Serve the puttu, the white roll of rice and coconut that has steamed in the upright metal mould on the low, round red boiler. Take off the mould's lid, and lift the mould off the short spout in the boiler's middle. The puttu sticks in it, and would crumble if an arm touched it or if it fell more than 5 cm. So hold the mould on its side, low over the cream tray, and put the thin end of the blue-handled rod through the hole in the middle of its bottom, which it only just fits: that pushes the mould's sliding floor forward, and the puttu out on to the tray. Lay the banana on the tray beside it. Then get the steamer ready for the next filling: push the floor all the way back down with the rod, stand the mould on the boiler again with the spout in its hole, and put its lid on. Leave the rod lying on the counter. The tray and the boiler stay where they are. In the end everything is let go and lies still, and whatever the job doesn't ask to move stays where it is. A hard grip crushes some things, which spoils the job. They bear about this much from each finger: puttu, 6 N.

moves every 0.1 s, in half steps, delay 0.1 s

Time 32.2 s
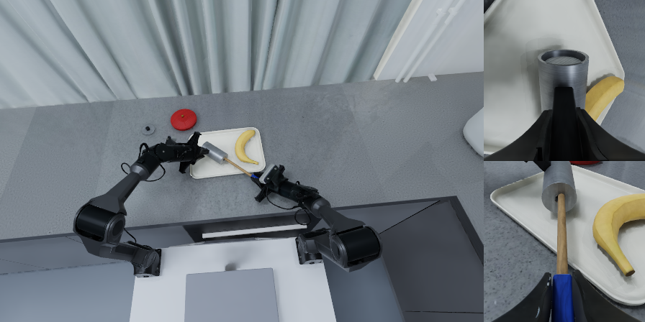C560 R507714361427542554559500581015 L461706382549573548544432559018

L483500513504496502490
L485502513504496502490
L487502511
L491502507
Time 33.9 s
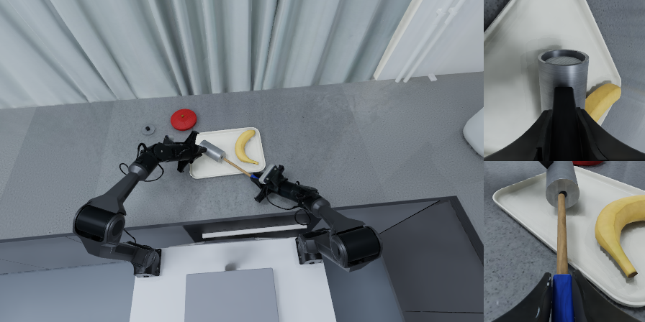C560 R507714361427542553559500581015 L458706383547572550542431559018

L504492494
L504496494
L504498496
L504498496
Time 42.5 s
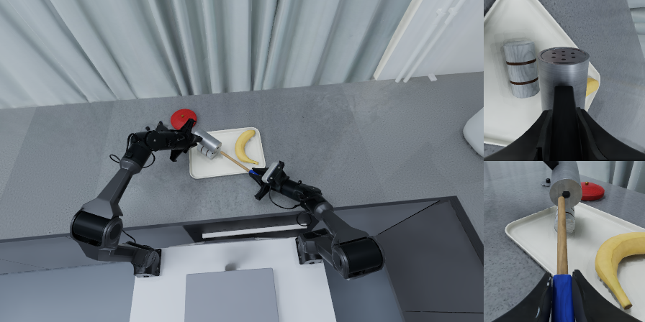C560 R505703360422529555557498582015 L457690385545573551550432554018

R504508506 L498496506
R504506504 L498496504
R502504502 L500498504
hold
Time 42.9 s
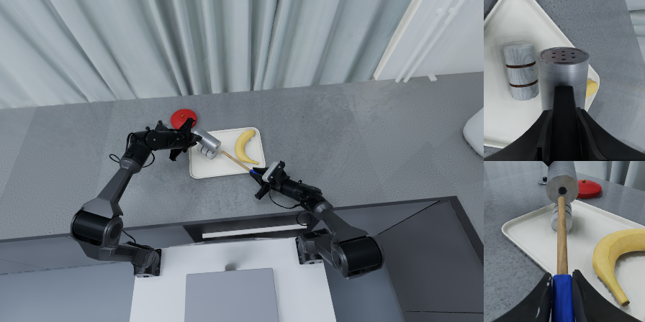C560 R506704361423530556559499581015 L456689385545573552550432554018

hold
hold
hold
hold
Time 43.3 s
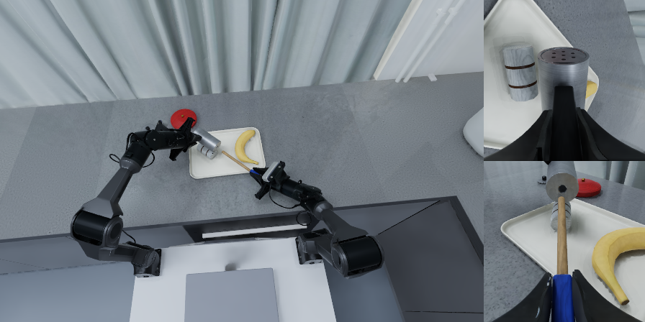C560 R506704361423530556559500581015 L456689386545573552549431553018

hold
L502498496515518519490
L504494494527534536490
L509492493544558559490
L509490491555572574490
L509484491560580583490
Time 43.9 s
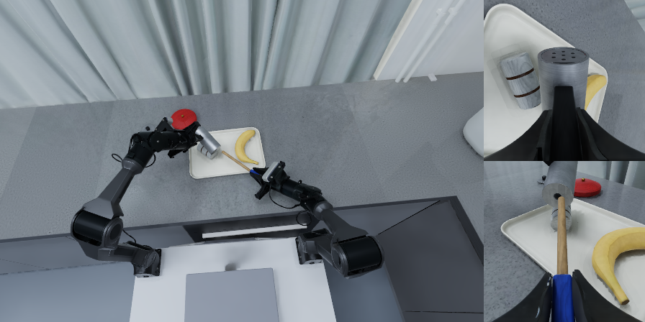C560 R506704361423530556559500581015 L458690385542574553572438531018

L507482490564584587490
L505486490561586589490
L505488492561586591490
L503494492559586595490
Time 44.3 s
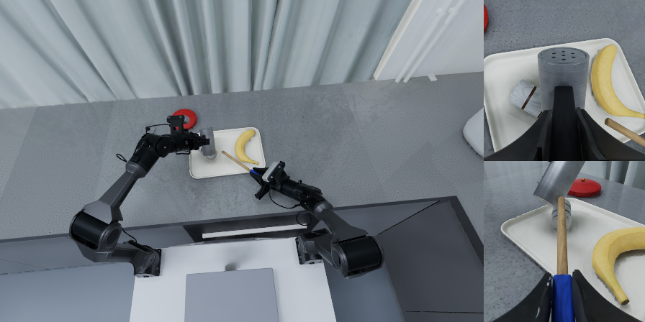C560 R506704361423530556559500581015 L460689383536574557593476473018

L503498492559586595490
L502500494557586597490
L502500496557586597490
L502500496555586598490
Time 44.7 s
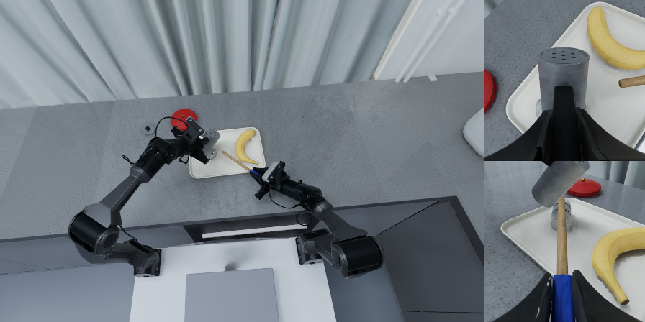C560 R506704361423530556559500581015 L462690381530574560565531430018

L500502498555586600490
L500502498553584598490
L500504498551582598490
L500502500544572586490
